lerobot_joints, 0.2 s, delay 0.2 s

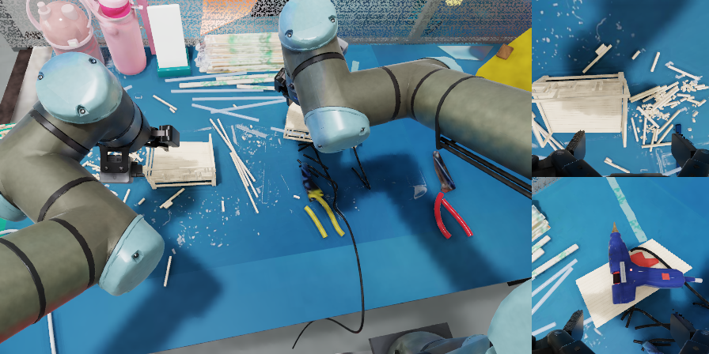R joints 96 -81 117 -137 -106 -127, 517 -244 121, 20 -26 -94, -74 -67 2, 87. L joints 40 -85 122 -142 -77 -39, 482 93 126, 34 -4 -94, 14 99 1, 87. Camera 90 -11 745, 42 -16 -89, -19 -98 9
{"right_j1.pos": 96.2, "right_j2.pos": -81.4, "right_j3.pos": 116.8, "right_j4.pos": -136.7, "right_j5.pos": -106.0, "right_j6.pos": -127.3, "right_grip.pos": 100, "left_j1.pos": 40.5, "left_j2.pos": -84.7, "left_j3.pos": 121.6, "left_j4.pos": -142.4, "left_j5.pos": -77.3, "left_j6.pos": -38.9, "left_grip.pos": 100}

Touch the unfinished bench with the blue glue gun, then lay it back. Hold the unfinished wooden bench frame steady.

{"done": true}
